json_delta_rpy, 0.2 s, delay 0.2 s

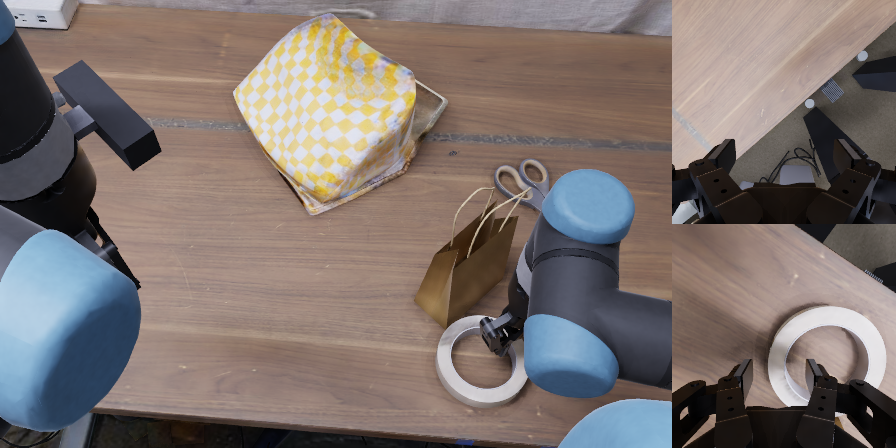R 419 -187 45, 0 0 -100, -50 87 0, 47. L 335 247 326, 4 -1 -100, -68 -73 -2, 85. Camera 54 16 847, 54 4 -84, 7 -100 0

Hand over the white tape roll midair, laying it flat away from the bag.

{"right": {"position": {"x": -0.1, "y": 0.1, "z": -2.6}, "grip": 0.37}}
